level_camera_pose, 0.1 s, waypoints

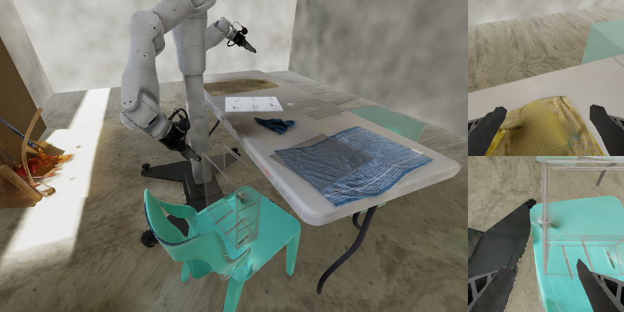R -147 459 704, 50 81 32, 54 0 -84, 62. L 140 234 1698, 83 56 3, 5 -1 -100, 82. Camera 471, 0 55 84, 100 0 0
R463615426550581532554500416062 L535558674583556503505499400082

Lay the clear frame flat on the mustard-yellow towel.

R468622429549581532554501416062
